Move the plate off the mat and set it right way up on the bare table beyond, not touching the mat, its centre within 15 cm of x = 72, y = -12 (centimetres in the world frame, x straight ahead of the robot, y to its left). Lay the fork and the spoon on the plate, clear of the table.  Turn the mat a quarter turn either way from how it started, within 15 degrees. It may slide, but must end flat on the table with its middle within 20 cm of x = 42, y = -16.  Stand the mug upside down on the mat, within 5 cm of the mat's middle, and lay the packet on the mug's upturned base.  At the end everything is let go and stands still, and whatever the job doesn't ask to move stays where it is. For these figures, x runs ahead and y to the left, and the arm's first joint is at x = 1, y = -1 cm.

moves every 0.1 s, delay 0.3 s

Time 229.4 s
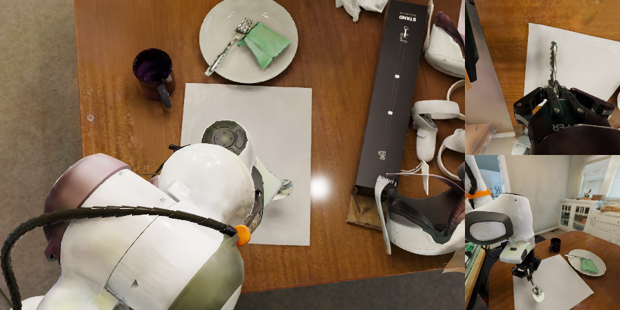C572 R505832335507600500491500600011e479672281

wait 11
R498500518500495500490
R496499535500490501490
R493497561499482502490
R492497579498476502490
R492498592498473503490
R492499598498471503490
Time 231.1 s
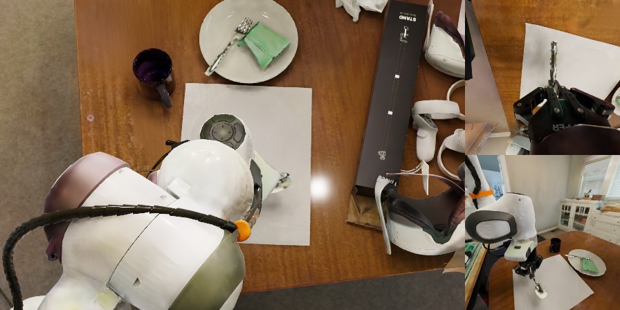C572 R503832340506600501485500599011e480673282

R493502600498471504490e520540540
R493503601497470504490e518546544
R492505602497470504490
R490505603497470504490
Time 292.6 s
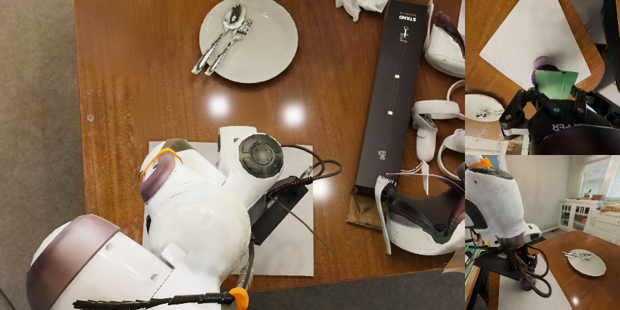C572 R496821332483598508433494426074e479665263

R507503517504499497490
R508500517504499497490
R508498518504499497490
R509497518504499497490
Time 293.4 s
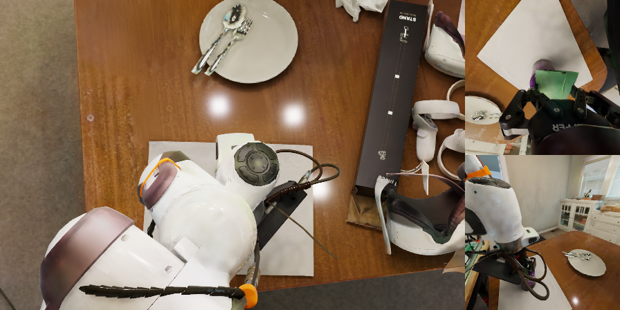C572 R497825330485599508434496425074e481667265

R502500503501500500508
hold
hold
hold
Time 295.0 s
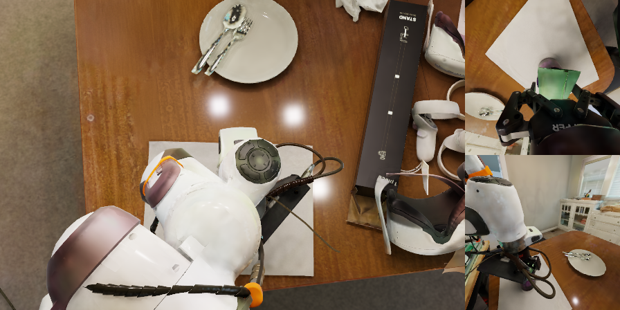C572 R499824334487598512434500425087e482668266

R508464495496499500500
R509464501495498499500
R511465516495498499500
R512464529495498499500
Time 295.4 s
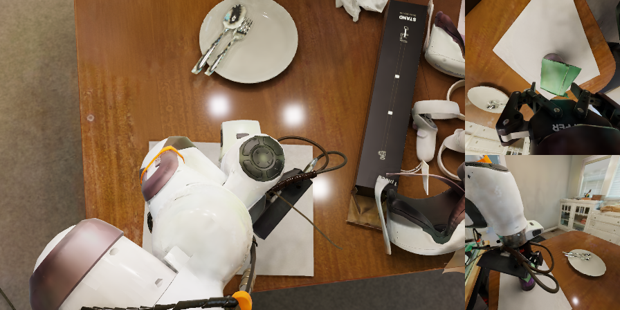C572 R499817337486598516433502425087e478665263

R511469531496499499500e483498509
R508472529497500500500
R505482517497501501500
R503489506497501501500
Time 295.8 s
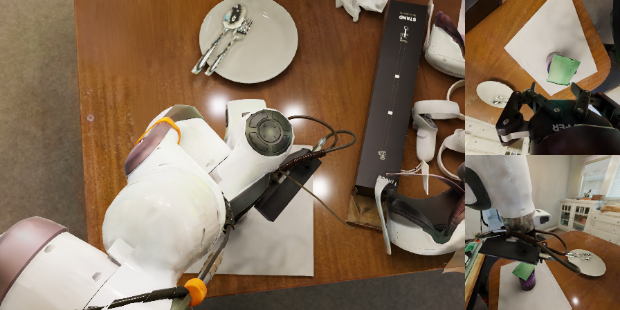C572 R503807343487598514435502424087e468662263

R501495499497501501500
R500497497497501501500
R500498497497501501500
R500498497497501501500
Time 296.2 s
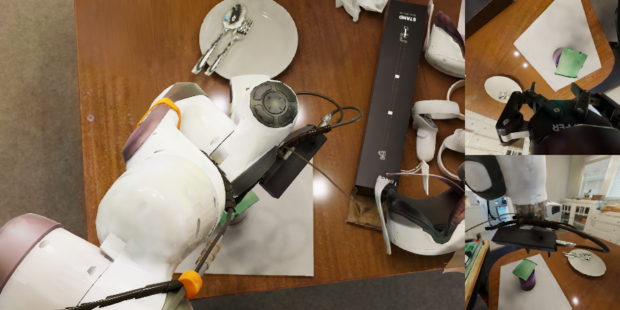C572 R504802350488598514435503424087e467662264

R500497498
R500497499
R500498499
hold
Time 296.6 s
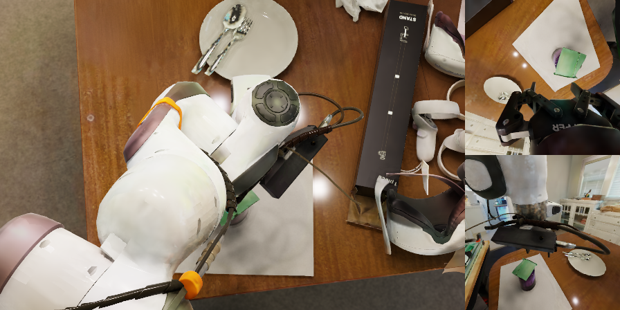C572 R504802349487598513434501424087e467662264

hold
hold
hold
hold
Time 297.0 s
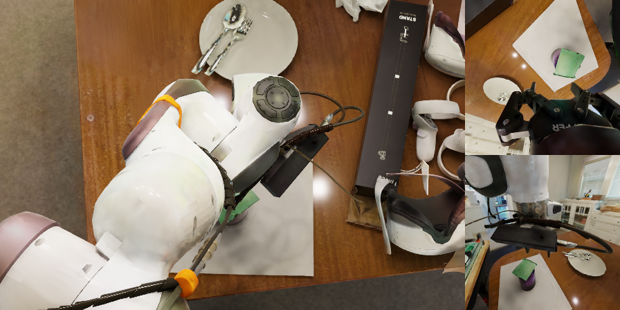C572 R505802349487599511434500424087e466662265

hold
hold
hold
hold
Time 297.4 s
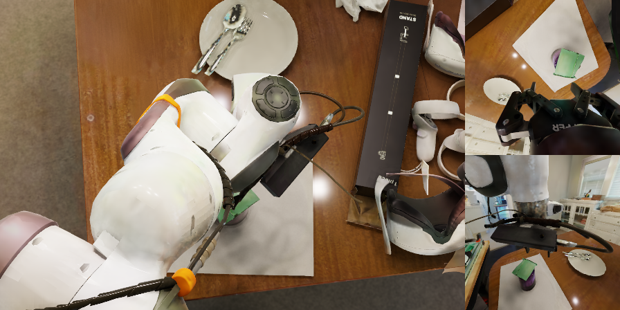C572 R505801349487599511434500425087e466662265

hold
hold
hold
hold
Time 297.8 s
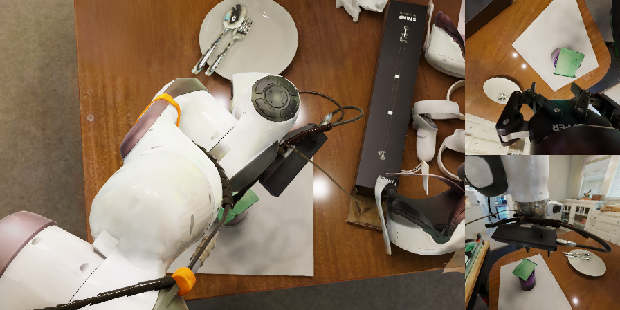C572 R504801349487599511434500425087e466662265

hold
hold
hold
hold
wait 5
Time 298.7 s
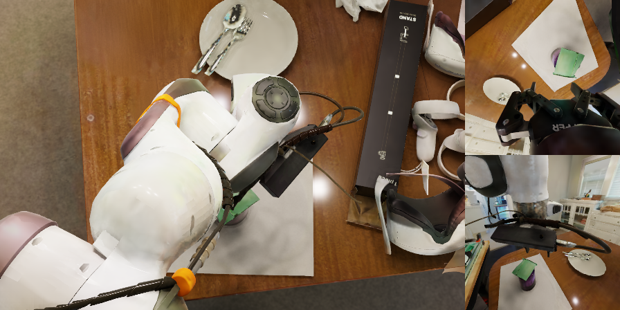C572 R504802349487599511434500425087e466662265

done
